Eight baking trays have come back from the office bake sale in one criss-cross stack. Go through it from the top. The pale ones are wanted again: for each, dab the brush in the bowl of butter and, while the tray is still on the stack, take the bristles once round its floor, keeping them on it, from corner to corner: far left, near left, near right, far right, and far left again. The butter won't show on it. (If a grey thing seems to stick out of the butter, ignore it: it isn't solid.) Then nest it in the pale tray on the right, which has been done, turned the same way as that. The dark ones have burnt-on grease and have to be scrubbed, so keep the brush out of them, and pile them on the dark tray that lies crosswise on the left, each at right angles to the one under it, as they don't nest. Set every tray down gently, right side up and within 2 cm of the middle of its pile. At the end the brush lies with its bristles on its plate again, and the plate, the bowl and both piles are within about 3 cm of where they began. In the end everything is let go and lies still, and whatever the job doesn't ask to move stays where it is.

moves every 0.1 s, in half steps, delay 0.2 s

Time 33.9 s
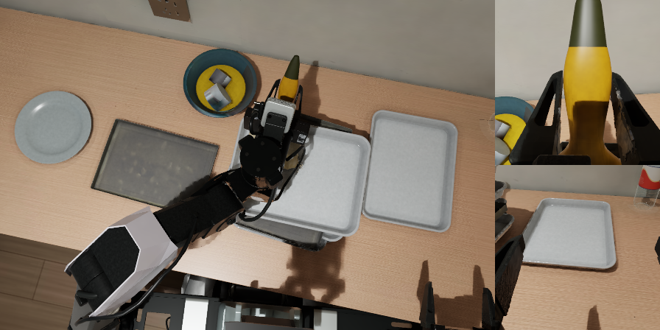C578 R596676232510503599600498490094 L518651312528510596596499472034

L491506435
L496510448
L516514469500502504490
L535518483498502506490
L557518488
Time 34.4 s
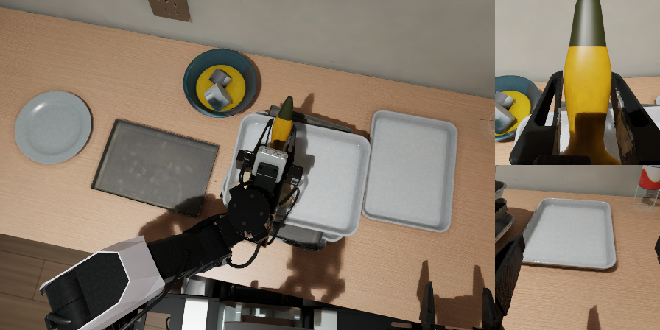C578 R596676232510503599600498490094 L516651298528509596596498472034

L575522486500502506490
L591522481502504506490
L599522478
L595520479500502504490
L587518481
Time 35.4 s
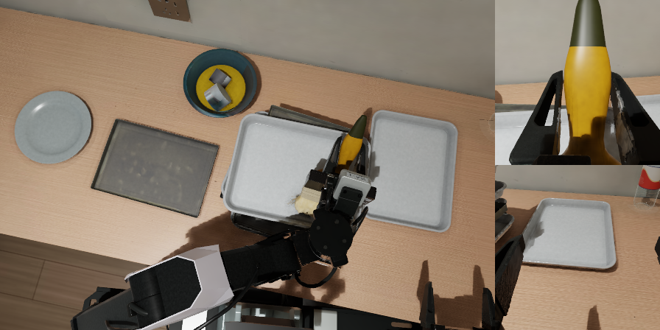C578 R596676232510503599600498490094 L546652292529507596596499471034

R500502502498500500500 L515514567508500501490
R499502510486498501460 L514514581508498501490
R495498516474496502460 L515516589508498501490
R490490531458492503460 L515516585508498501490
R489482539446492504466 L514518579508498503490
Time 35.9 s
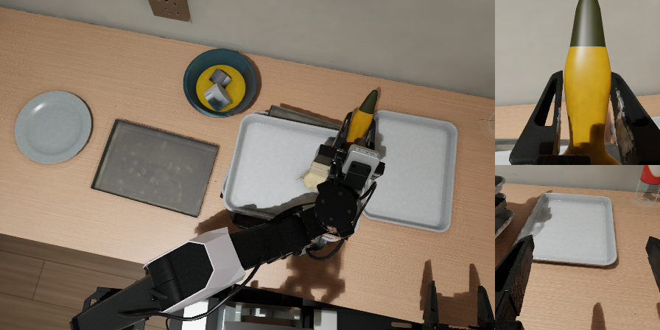C578 R595677233508512599600498492061 L550650306530499595595499470034

R490478549441490513478 L509510562506498502490
R500476556439494517492 L504502550506498500490
R499480564440488523500 L485496533
R527484570440504527500 L466490523500498500490
R524492576444498534500 L444488522
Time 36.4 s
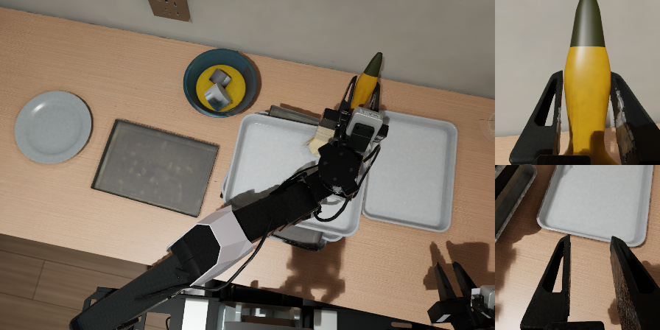C578 R592673244495557582600508501027 L551649319529492595596499471034

R524498576449498538500 L428486526498498498490
R536504575453504542500 L412488533496498498490
R542508575459506543500 L404492535496498502490
R543508563467508539500 L408496533496498502490
R538506553474506532500 L416498531496498502490
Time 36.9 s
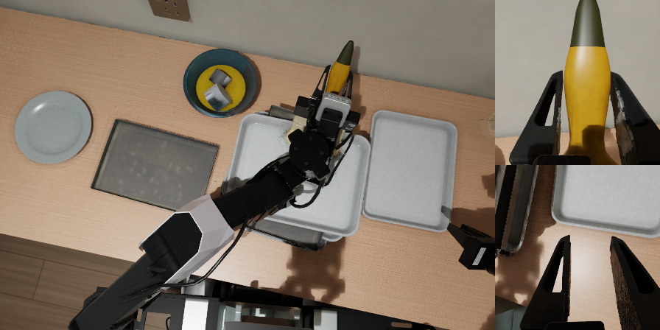C578 R597672261469580552591540493027 L536650325530496595596500470034

R527500536486504521500 L436500525496498502490
R518494523493504513500 L450504522496498502490
R509492509498502506500 L473504512
R504496504 L486502505
L496500502
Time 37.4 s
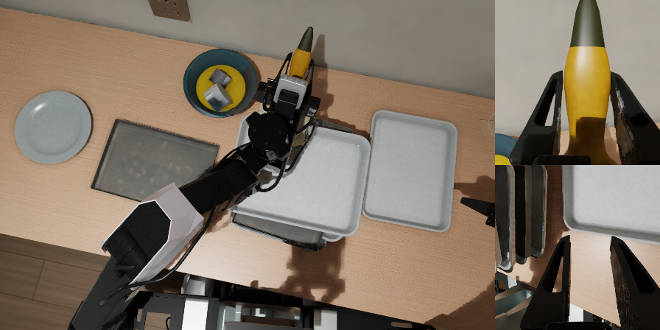C578 R602672269456579543582554484027 L523651330529499596596500471034

hold
hold
R502498500 L496476500
R500498500 L494448498500500498490
R478494500502500498500 L468432502500500496490
R454492500 L442430506498500496490
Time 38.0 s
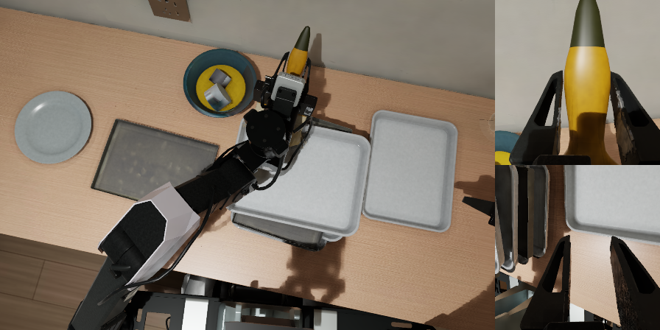C578 R603672269456579543582554484027 L523650330529502596596502471034

R412492501 L403472516490498501490
R384490501504498500500 L375510522484496503490
R364500504504494500500 L358540525481494508490
R360510507502494500500 L354552525479496510490
R372522510500492502500 L353552523479496510490
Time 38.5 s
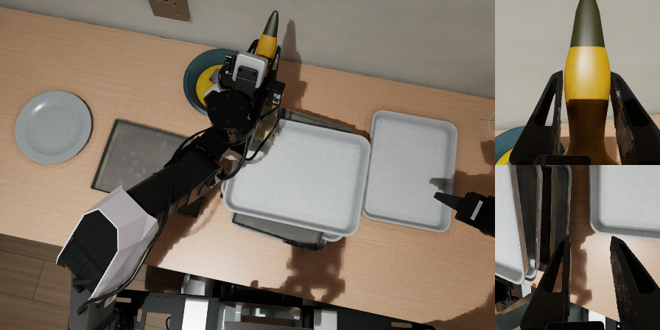C578 R583671271459579545582554480027 L503648333531513594595499469034

R388532511500490502500 L351554524479494508490
R425530510498494500500 L351556522479494508490
R448524506 L351560522477494508490
R476512504 L351564520477494510490
R488504501 L351566520477496510490
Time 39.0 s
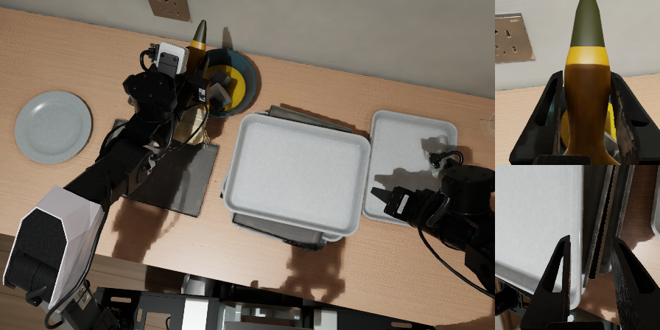C578 R561676274457579544582555482027 L471664338530534589595499468034

L351570518477496510490
L349576518475494510490
L349578518473494508490
L351580518473494508490
L351584514473494508490
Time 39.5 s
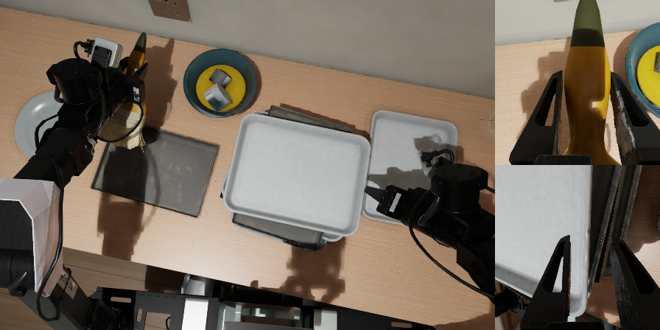C578 R560676274457579543582555483027 L439679340528553580595500467034

L352588511471494508490
L352588507469494508490
L356586505468496506490
L384584503476496504490
L410586501482496503490
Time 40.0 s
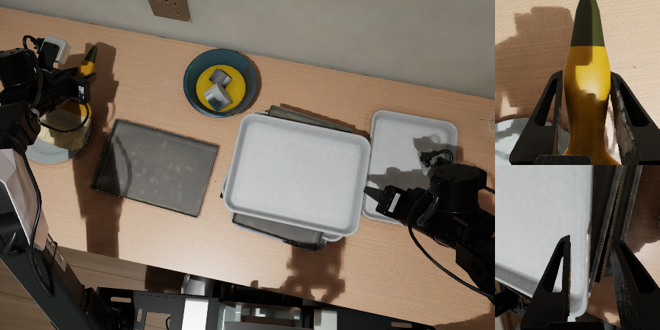C578 R560677274457579543582555483027 L406696342522572566595500468034

L452570500490498503490
L478552500
L492526499
L496512498
L496506500
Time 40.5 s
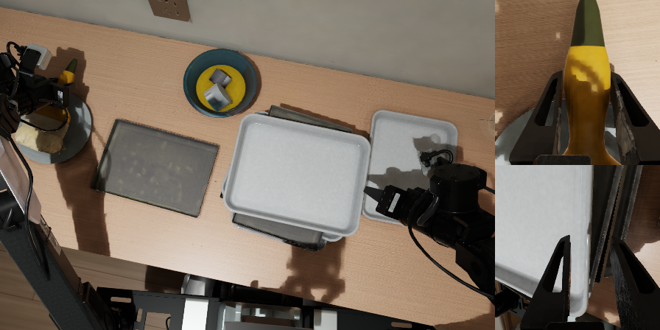C578 R560677274457579543582555483027 L395708343520576562595500470034

L496506500
L498506498
L498504498
L498504498
L498504498
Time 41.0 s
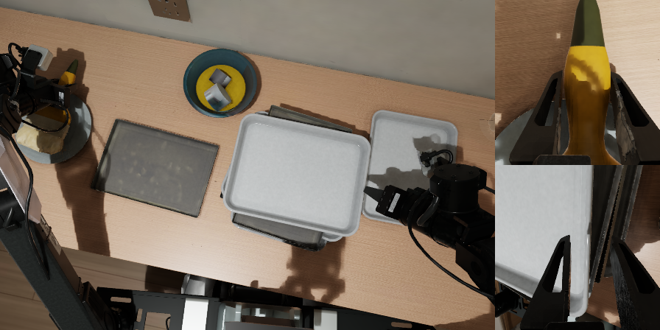C578 R560677274457579543582555483027 L395708343520576562595500470034

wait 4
R494512504 L500514500
R489522511 L500530500
R485532511 L502538498
R483534511 L502538498
R485526509 L504526498498502500525
R487520507 L504512498498502500525
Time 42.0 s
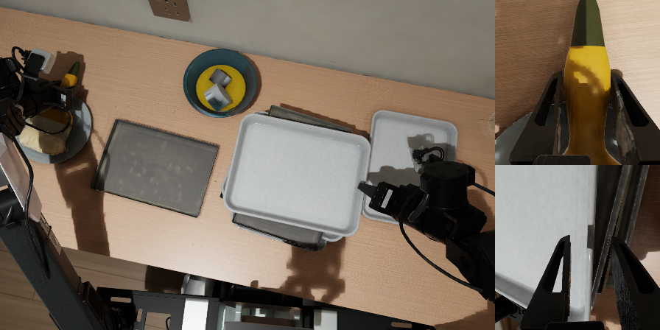C578 R557681277457579544582555483027 L394714343519576562595500470034

R494512504502500500473 L504500500500500500521
R498506500502500500473 L504498500
R500502498500500500487 L502480496
L501462492
L501448492
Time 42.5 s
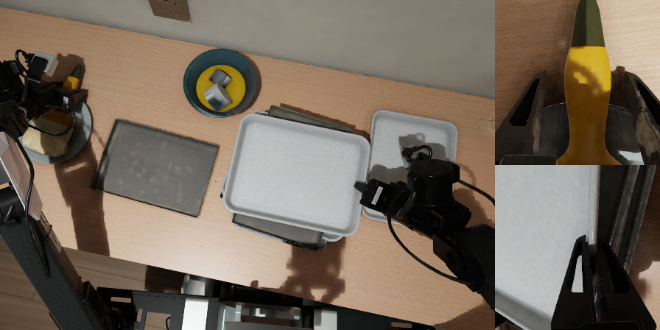C578 R556684278457579544582554483005 L394714342520576562595500469057

L498436494
R502472496 L505424488504500502500
R504448496502502500496 L515416481
R519442485504518502496 L554422466506502502500
R532438475508532503496 L589430453506502502500
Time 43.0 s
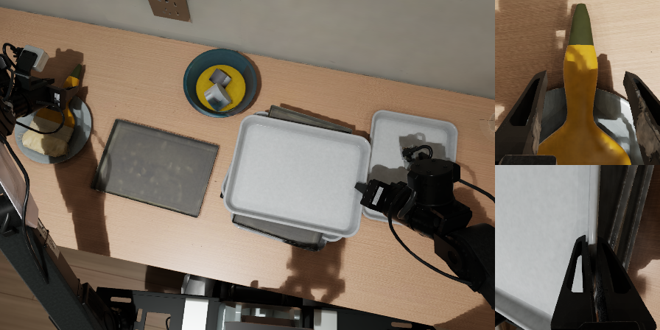C578 R556682277459581542583552481005 L395701339519577561595500470057

R545454462508546503496 L623446436
R550476452506556504496 L637452433500502500500
R548492452504560504496 L641456431498502500472
R541496455504560504496 L641458431496502500472
R531496465504560502496 L641460431492502501484
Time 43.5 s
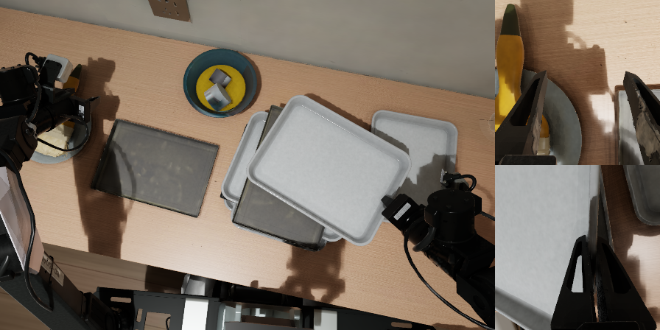C578 R569677268483581556566552446005 L419692326517577561596501472046

R526498470502560500496 L641464431490502501500
R518496479502560500496 L641468431490502501500
R515496487502558498496 L641472429488504501500
R512494499504558498496 L643474429488504503500
R514494505504560498496 L643472433488504503500
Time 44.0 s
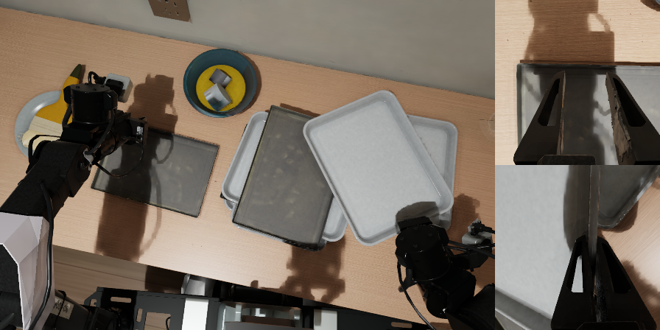C578 R577678259518581556526551418005 L450686310513584553597500477030

R527510514504558500496 L645476433486504503500
R538524519504556500496 L645480433486504503500
R554564518504536500496 L645490433486506505500
R561592515504514498496 L643496433487506507500
R548606502502508500496 L626510446488504505500
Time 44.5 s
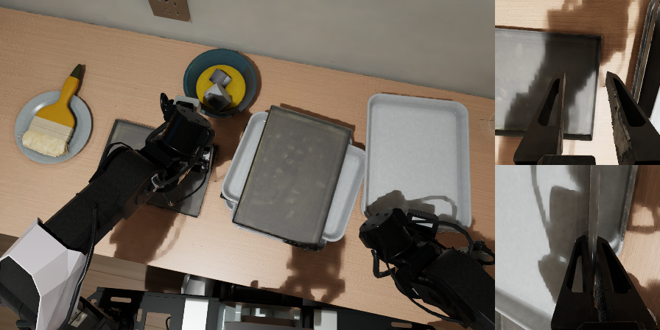C578 R584684262541580544488553416005 L481678295509588546598500481030

R532600496500506498496 L613524457492504503500
R512570501 L576530474496504502500
R508546501504504500496 L553526482
R506518506506504500496 L523514492
R505502508 L510506495
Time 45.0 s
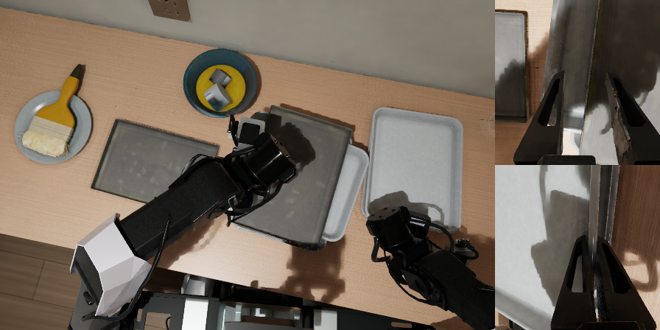C578 R590706261542580542487551415005 L503680286509590542598499479030

R503494508 L504504498
R503492508 L502504498
R503492508 L502504496
R503492508 L502504496
R501494508
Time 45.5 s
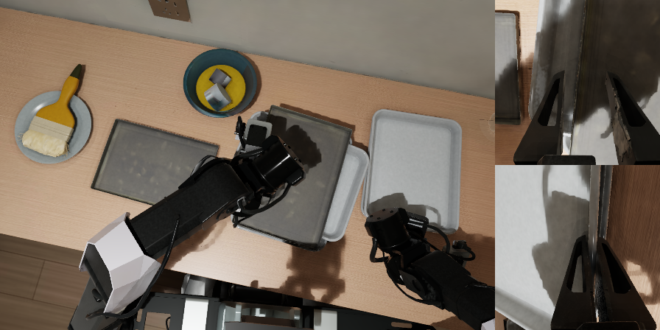C578 R590707261543580542487552415005 L504680286509590542598499479030

R500496506
R500498504
R502498500
hold
hold
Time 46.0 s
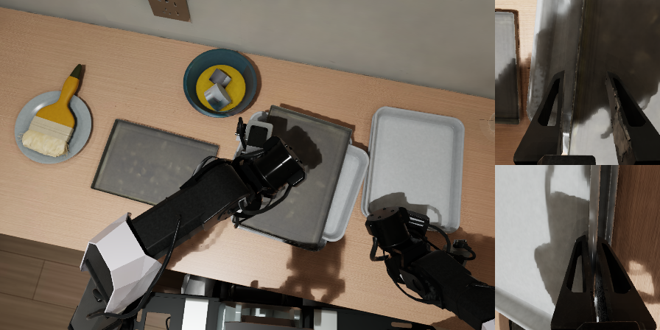C578 R590706262543579543486553417005 L504681286509591541598500479030

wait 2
R500510502496500500496 L499506508500506500500
R502522502492498501496 L497512514500514500500
R502526502490498503496 L496524522500514500500
R502526498490498503496 L494532525500510498500
R502514498492500501514 L496528520
R500500498496500500511 L495522514
R498494496498498500520 L499510508500500500470
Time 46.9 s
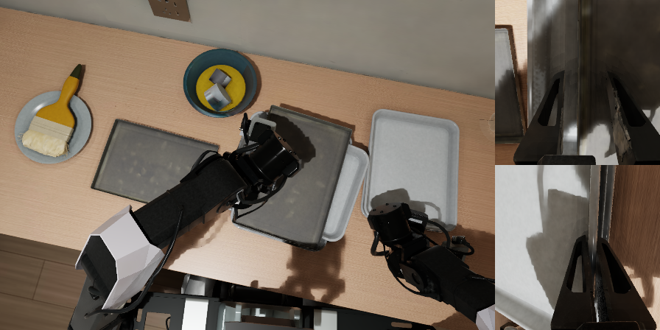C578 R591710262541582540485549414008 L504687290513591540595500470030

R499494492498498500513 L498506504500500502470
R497492486496498500508 L496506502500500502484
R497490484 L498506502
R494472478496498500500 L498506500
R494454476498498500500 L498506500
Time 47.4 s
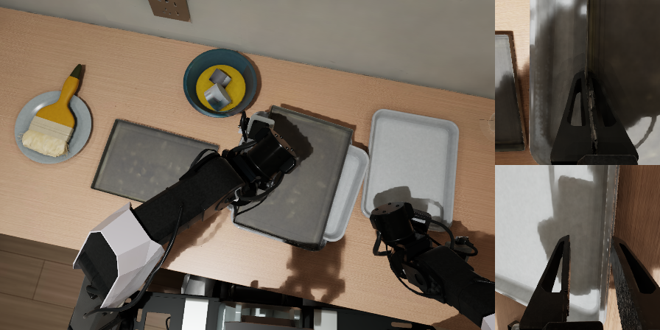C578 R591706262542581540484550415028 L504687291514590541595499470002

R497438482500482502500 L496480500498500500499
R501432486500468502500 L494454500500500498499
R510446495500452502500 L466440505502500494499
R516464505500442500500 L443434510505498490499
R525478508500440500500 L397444518507494489499
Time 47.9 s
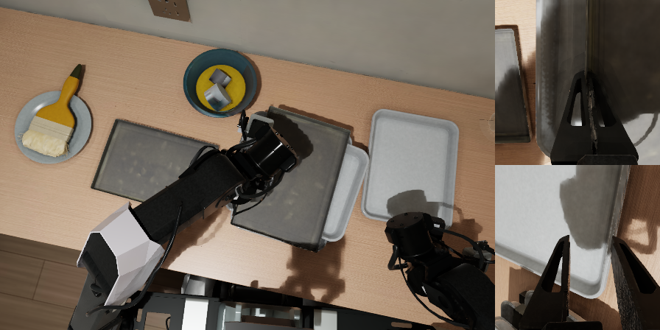C578 R591692260532581550504551414028 L502685290512592538595501468002

R527488508496440500500 L367456522509494489499
R529490512496442502500 L345470522508490493499
R529490514496442502500 L341474520508488495499
R531488516496442504500 L345476524510490495499
R531490516494442504500 L345482524510490495499
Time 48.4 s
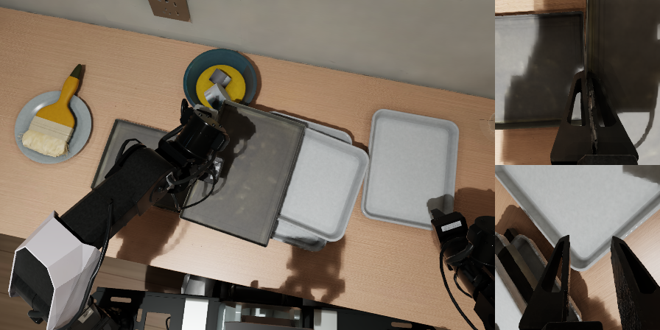C578 R595685264497580560552553433028 L472683293512592537595500469002

R531490516492442507500 L343490524508488495499
R529486516495442508500 L341500524506488498499
R525484514497450508500 L361534521506488498499
R519484513496458506500 L383568519506490498499
R511484507498468506500 L426588508502494500499
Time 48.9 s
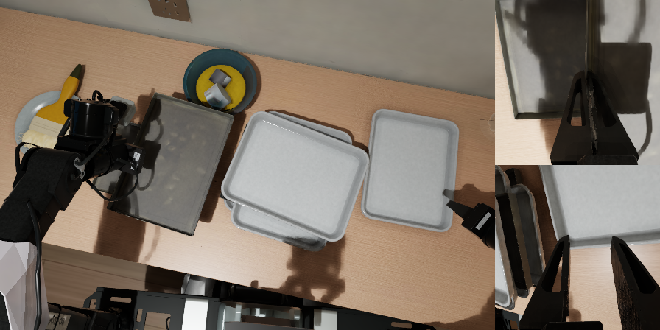C578 R601680268466580550579553470028 L437687299512591539596500472002

R504486504498478506500 L458596503500494500499
R500494500498490504500 L486572503
L496546502502500498499
R494504496 L501514508506500498499
R494506496 L501498508506500498499
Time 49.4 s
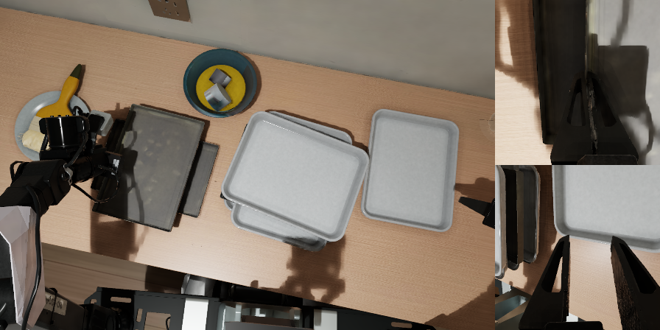C578 R604676270458579544583553484028 L427707298511592538597499475002

R494506496 L503488508506500500499
R496504498 L501486510506500500499
R498504498 L501486510506500500499
L503486510506500500499
L503488508
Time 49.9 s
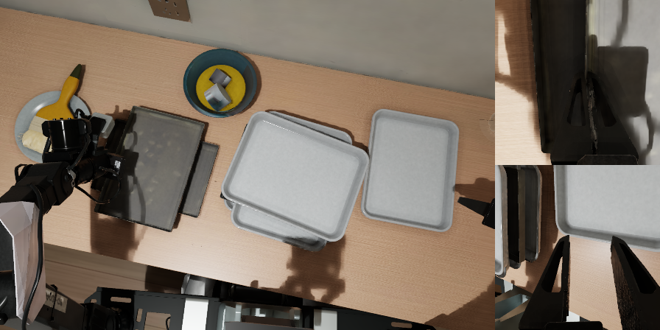C578 R603676269456579543583554484028 L427709298511592538597499475002

L501490508
L500494504
hold
hold
hold
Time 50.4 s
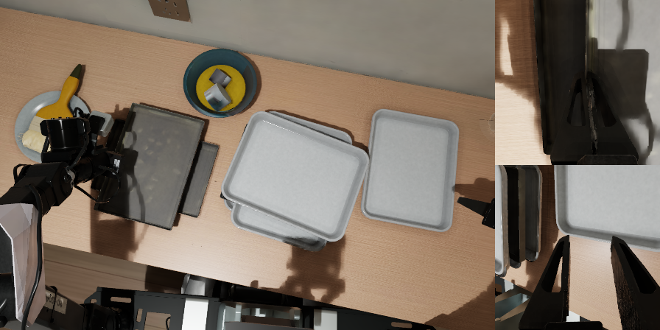C578 R603676269456579543583554484028 L427707299511591540597500475002

hold
L502512500
L502526502
L502532498
L502534496
L502522494496500500525
L500510496498500500525
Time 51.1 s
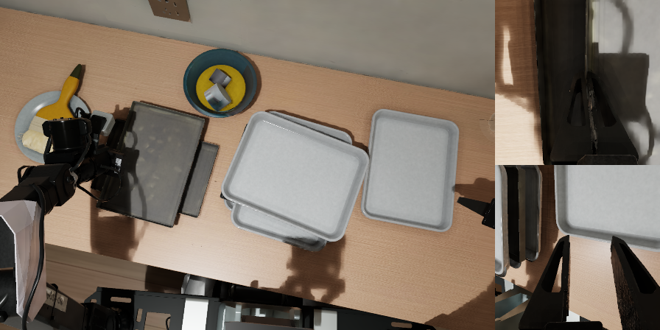C578 R603676269456579543582554484028 L427710300511590542597500475002

L497484492498500502517
L497464486
L486446495498500502533
L474440504498502500532
L445464536500502500519
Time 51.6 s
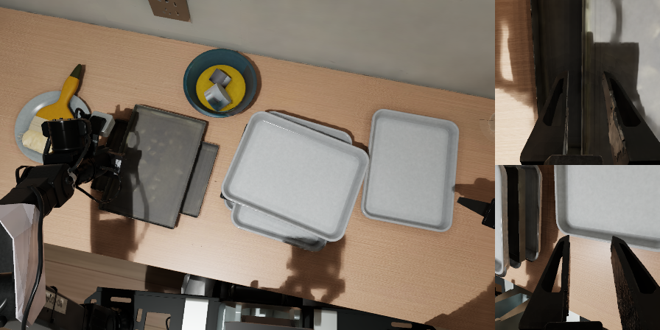C578 R603676269456579543582554484028 L427705299511590541597500474038

L421492562502500500500
L400516580500500498500
L390532585496500496500
L391542589494498498500
L396552588492498499500
